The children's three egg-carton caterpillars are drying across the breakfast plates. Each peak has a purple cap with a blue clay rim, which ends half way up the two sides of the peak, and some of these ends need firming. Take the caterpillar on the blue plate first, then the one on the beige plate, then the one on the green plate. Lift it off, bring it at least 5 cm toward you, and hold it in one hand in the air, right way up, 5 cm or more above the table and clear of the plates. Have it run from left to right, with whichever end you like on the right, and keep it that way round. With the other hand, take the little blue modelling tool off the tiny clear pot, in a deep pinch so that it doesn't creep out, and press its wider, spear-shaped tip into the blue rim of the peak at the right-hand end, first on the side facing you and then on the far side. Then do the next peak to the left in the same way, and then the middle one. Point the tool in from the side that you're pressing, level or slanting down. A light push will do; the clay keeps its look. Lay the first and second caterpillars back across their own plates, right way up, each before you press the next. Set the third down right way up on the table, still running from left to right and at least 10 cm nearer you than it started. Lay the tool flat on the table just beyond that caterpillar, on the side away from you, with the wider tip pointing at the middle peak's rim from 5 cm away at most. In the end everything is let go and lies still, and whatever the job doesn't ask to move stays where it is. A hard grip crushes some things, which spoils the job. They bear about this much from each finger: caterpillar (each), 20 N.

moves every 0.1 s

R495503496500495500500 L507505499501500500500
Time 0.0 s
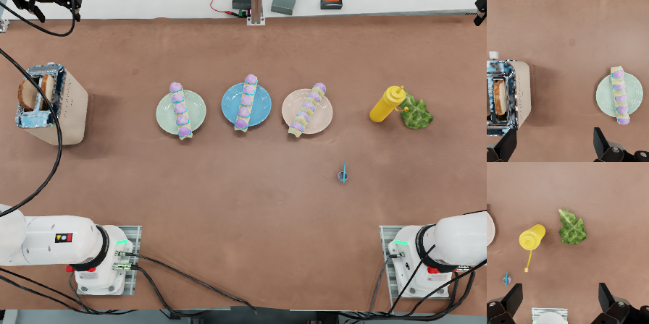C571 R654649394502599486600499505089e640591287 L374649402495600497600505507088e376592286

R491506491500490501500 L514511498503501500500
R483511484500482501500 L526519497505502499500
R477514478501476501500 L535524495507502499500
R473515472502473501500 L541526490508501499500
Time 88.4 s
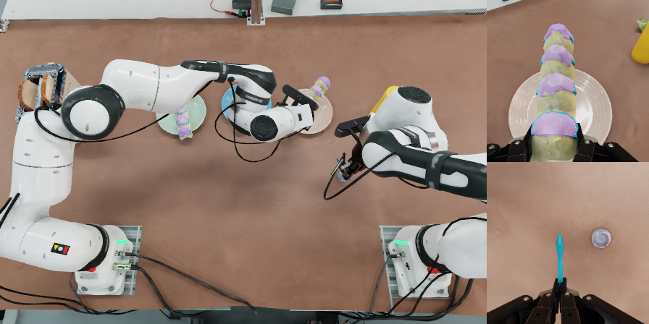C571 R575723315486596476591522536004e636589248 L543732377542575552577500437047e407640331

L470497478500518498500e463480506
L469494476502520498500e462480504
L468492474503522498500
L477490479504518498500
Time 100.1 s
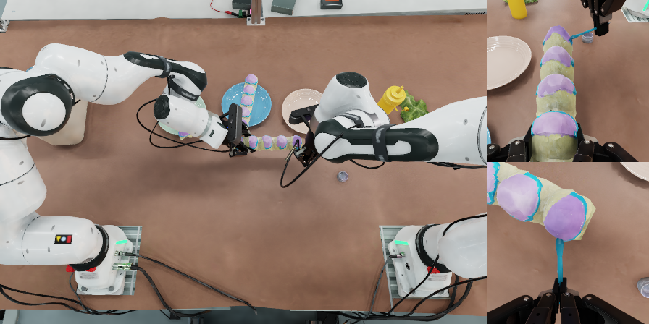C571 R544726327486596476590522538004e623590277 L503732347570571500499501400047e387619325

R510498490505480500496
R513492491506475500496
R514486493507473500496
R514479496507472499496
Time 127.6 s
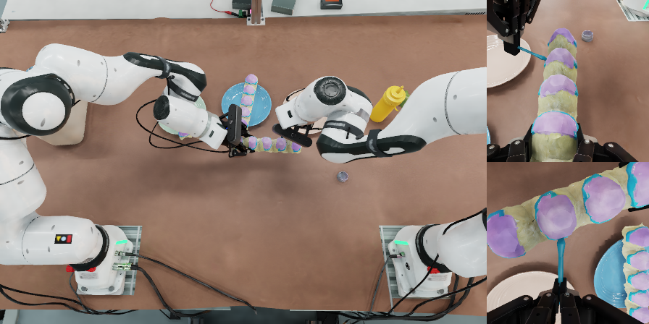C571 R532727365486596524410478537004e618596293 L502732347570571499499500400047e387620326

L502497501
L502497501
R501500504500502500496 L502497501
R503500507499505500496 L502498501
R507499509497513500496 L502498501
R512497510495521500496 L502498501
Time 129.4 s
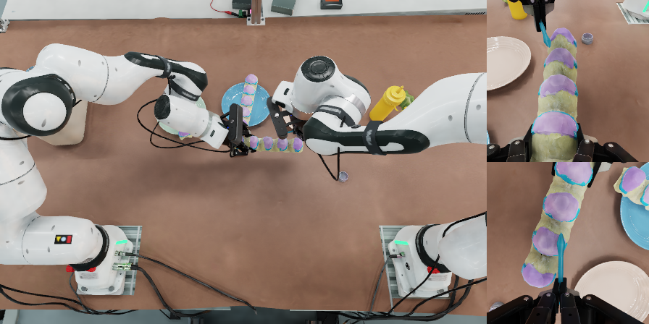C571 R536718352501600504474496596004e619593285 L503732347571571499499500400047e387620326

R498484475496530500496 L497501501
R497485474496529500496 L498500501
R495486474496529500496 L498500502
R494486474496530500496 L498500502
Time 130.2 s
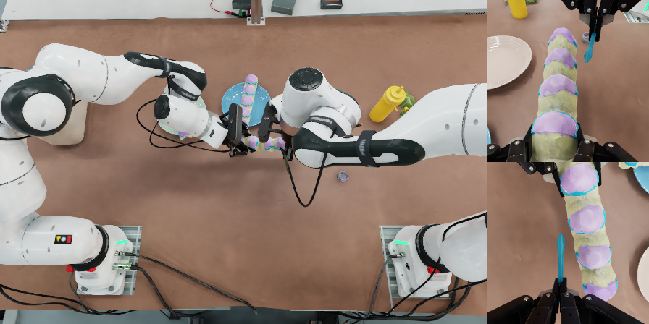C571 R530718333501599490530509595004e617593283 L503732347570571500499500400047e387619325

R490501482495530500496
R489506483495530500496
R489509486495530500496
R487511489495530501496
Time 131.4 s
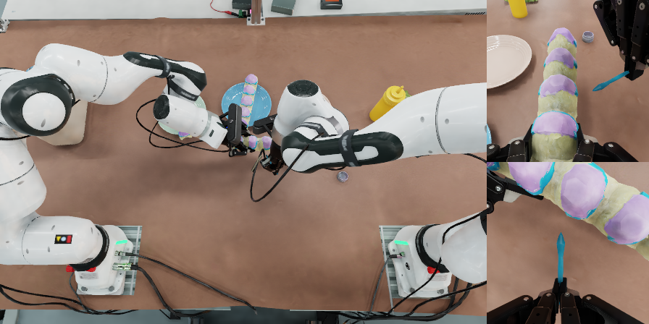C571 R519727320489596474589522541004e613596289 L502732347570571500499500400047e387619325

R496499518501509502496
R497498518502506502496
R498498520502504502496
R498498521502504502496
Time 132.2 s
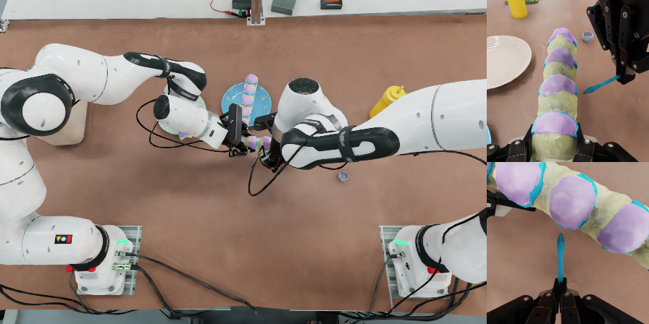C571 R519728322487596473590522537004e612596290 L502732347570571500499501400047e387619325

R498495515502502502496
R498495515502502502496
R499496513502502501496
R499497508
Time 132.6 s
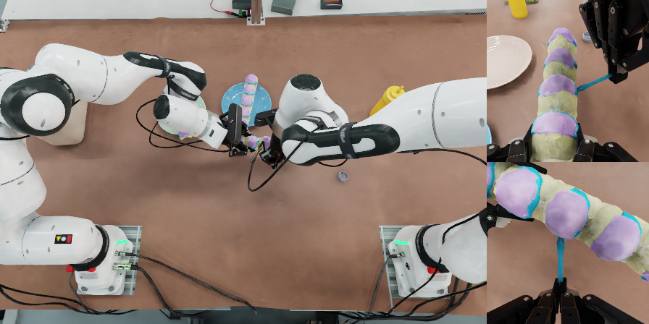C571 R519727326486596475591523535004e612597291 L502732347570571500499501400047e387619325

R499498502
L501499498
L501499498
L501500498
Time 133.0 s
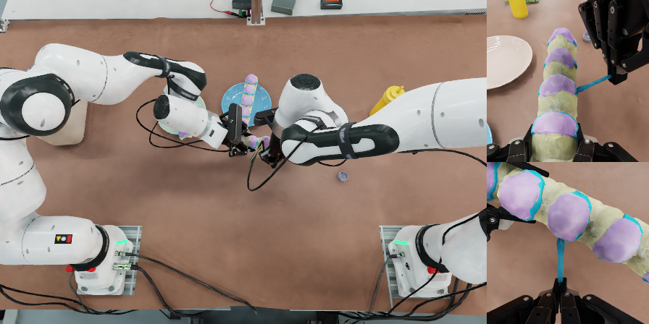C571 R518727326486596475591523536004e612597290 L502732347570571500499501400047e387619325

hold
hold
R502499500
R502499500
R502499500
R502499500
R502499500
R502499500
R502499500
R502499500
R502499500
R502499500
R502499500
R502500500
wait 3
R503501496501498500496
R504501493501495500496
R507500491503487500496
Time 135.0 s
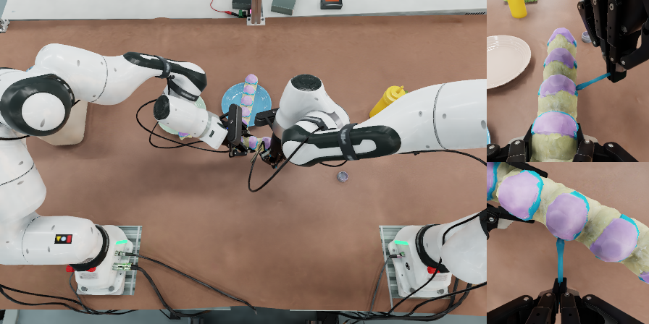C571 R519727325486596476590522537004e613596289 L502732347570571499499500400047e387619325

R510498491505479500496
R512493494507474500496 L500499503
R514488496508471499496 L500499504
R514483501508470499496 L500499504
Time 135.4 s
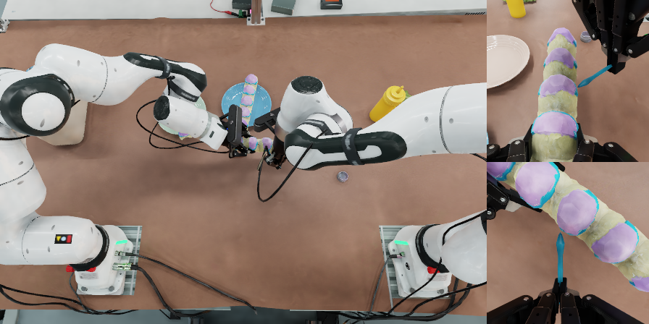C571 R522725325490597478579521557004e614595287 L502732346570571499499500400047e387619325

R514479505508469499496 L501499504
R513478510508469498496 L501499503
R513478514508469498496 L501499503
R511481519508469498496 L502499502
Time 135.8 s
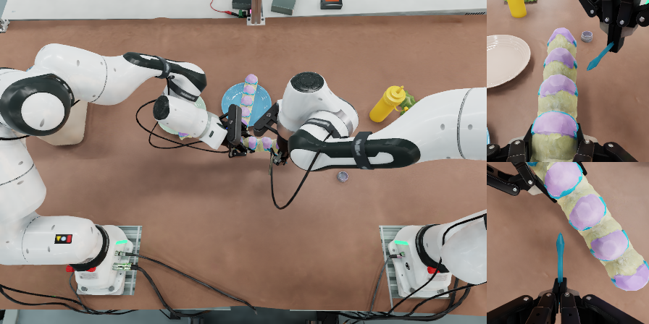C571 R526719327495599484560516579004e616593283 L502732347570571499499500400047e387619325

R510483524508469499496 L502499502
R508487528507469498496 L502499502
R507490530507470498496 L502499502
R505494532507470498496 L501499502
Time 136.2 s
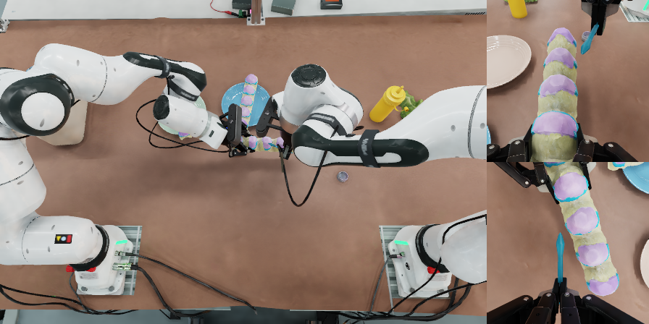C571 R529715334499600491535509593004e618592281 L502732347570571500499501400047e387619325

R503497534507470498496
R502499536507469498496
R500501537507469498496
R496504538507469499496
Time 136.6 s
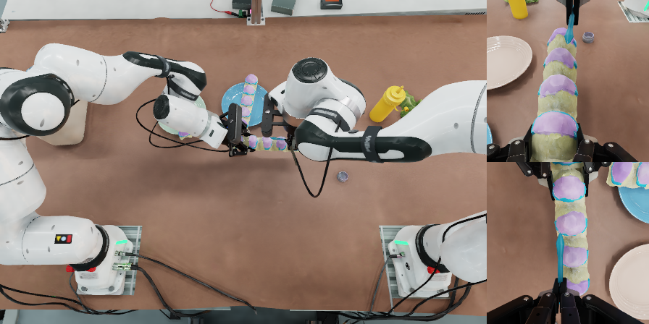C571 R531713343501600499507501600004e618592282 L502731347570571500499501400047e387619325

R493506539507470499496
R490511539507470499496
R488514539506470499496
R486517538506469500496
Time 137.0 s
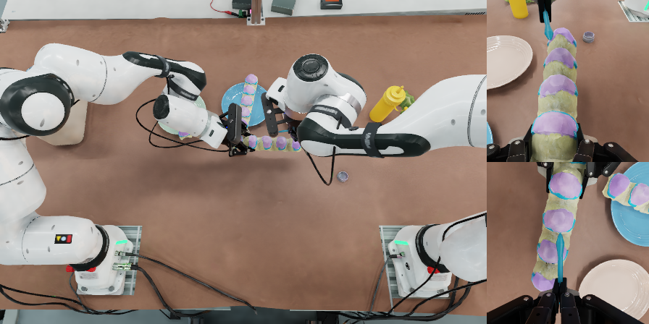C571 R532713352501600507479494597004e618593284 L502732348570571500499501400047e387619325

R485520537506469500496 L501500498
R483522535506470500496 L501500498
R483523533506470499496
R481523530506470499496
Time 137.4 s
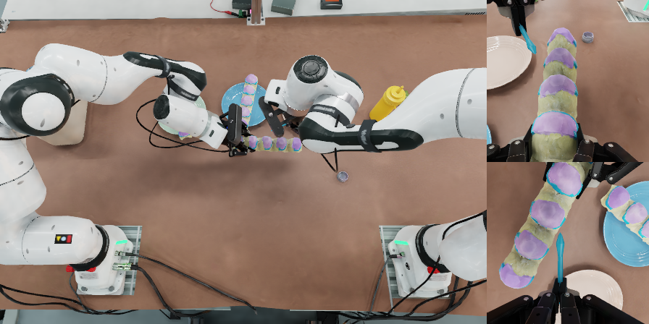C571 R530717360499599514452487587004e617595289 L502732347570571500499501400047e387619325

R479523527507469500496
R478523524507469500496
R478522520506469500496
R478520516506470500496
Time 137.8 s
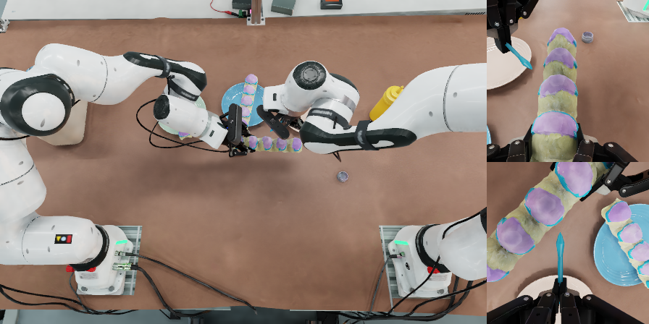C571 R527721365494598520430482569004e615597294 L502732347570571500499501400047e387619325

R477518513506469500496
R476516510507469500496
R477514507506471500496
R481512504505478500496
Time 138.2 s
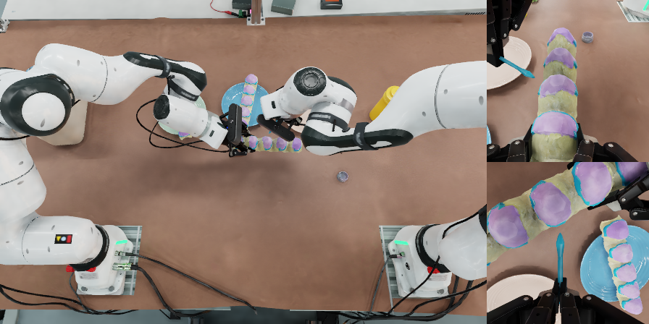C571 R523723368489596524414479546004e614598296 L502732347570571500499501400047e387619325

R485512500503485500496
R489512496501491500496
R490512495500494500496
R490512493500495501496
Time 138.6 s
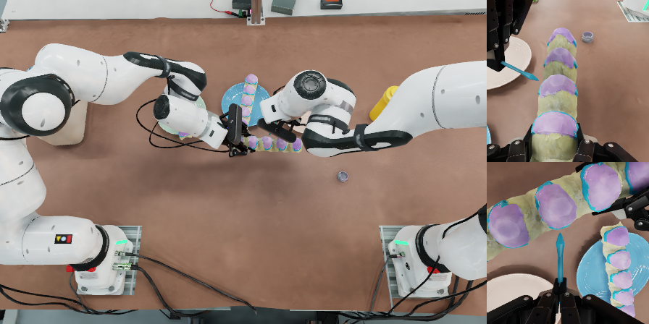C571 R522724367488596525411478540004e614599297 L502732347570571500499501400047e387619325

R490512491500495501496
R490511492500496501496
R490510493500496501496
R490508496500497501496
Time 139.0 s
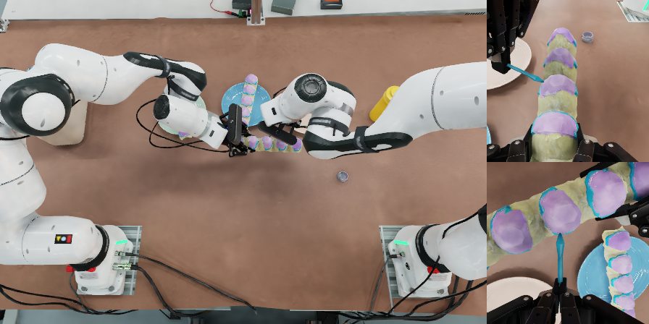C571 R522725366487596524411478539004e614599297 L502732347570571500499501400047e387619325

R490507497500497500496
R490507497500497500496
R490507497500497500496
R491507498
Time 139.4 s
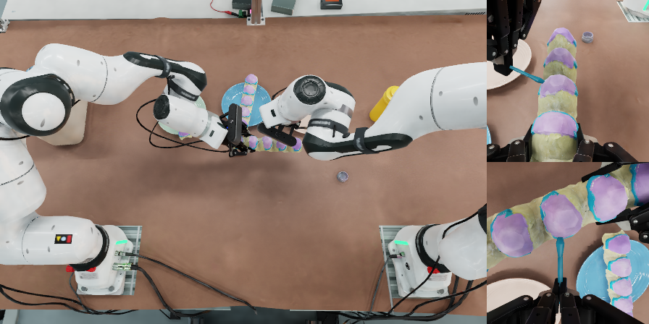C571 R521726365487596525410478537004e614599297 L502732347570571500499501400047e387619325

R493506500
R494504502
R495504501
R495503500 L502499500
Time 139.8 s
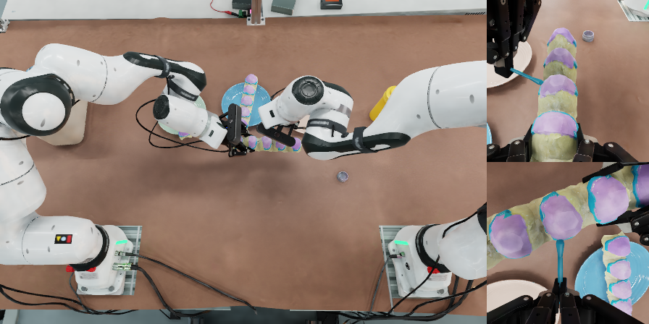C571 R520727366487596524409478536004e613600298 L502732347570571500499501400047e387619325

R496501499 L502499499
R497500498 L502498499
R498499498 L503498500
R498499498 L503498500
R498499498 L503498500
R498499504500502501496 L503498500
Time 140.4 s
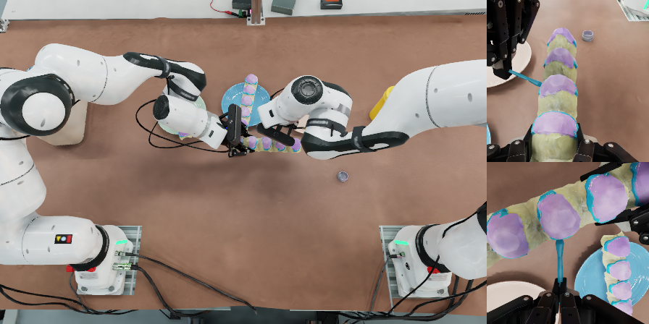C571 R520727366487596524410478537004e613600299 L502732347570571500499500400047e387619325

R499499510499505501496 L503498500
R501484511498510501496 L502498501
R506470511496514500496 L501499502
R512459510495517499496 L498502502
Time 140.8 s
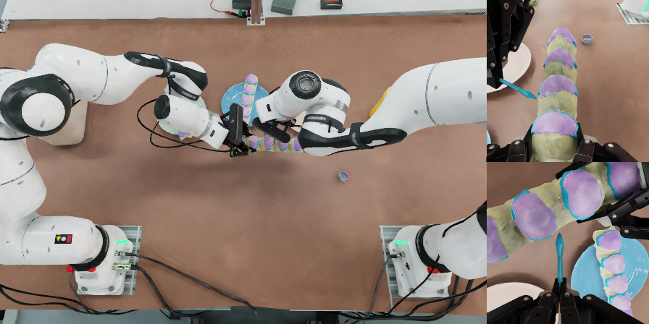C571 R518725368486596523414477546004e613600299 L503731347571571500498501400047e387619325

R523454500495519498496 L502504505499496500500
R534452490495520497496 L507504508499492501500
R540457482496519497496 L510505510499490501500
R547467473496519497496 L514506513499487501500
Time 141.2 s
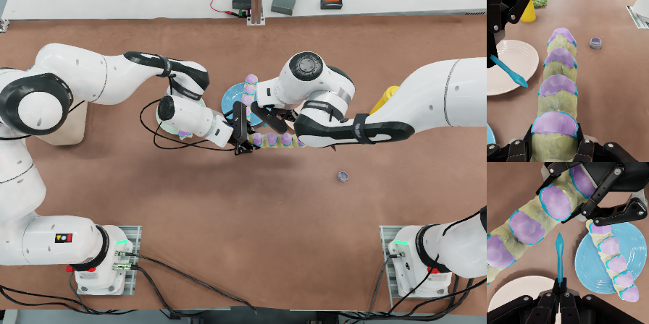C571 R521714367490598520424480562004e616597294 L507730350570571505505502400047e385621327

R552479466496519497496 L516507515499485500500
R555488461496519497496 L518507516498483499500
R557492459496519497496 L519507516498483499500
R558492458496520498496 L521506518498483498500
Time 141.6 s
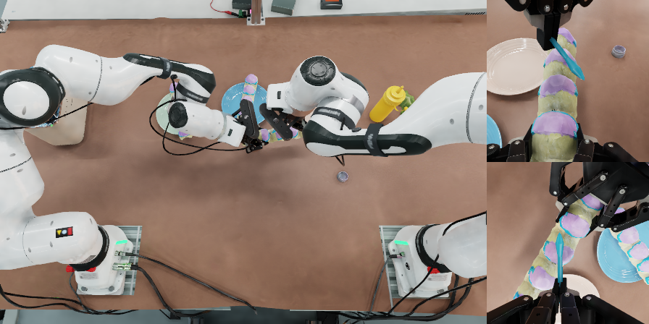C571 R528712359494598517435483574004e619593285 L512731354568572515520501402047e379626331

R557491460496519498496 L524504521500483498500
R557489460496520498496 L526502523501483498500
R557489460496520498496 L528501524502483498500
R555489461497520498496 L529501524502483499500
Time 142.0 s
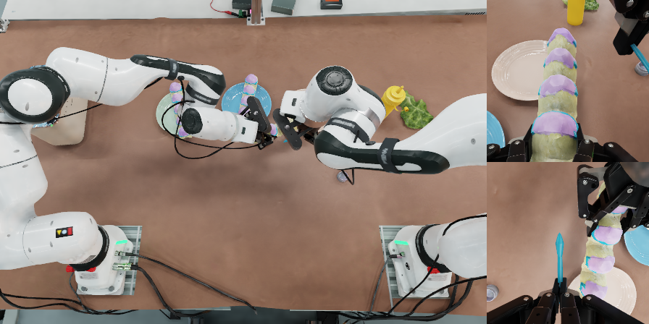C571 R539712349497599512450488586004e623590275 L519731359565572525537499407047e380632335

R554490460497520499496 L530502523502483499500
R553491459497520499496 L531502523502482499500
R551492458497520499496 L530502523503483499500
R550496458497520500496 L530501525503482499500
